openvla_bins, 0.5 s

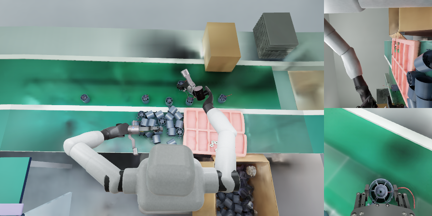R 148 -182 1428, -37 -36 86, 86 -48 17, 53. L -9 136 1195, 100 -1 0, 0 32 95, 34. Camera 1347, -1 -32 -95

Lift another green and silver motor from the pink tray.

132 128 98 127 129 127 253 128 128 128 128 128 128 129
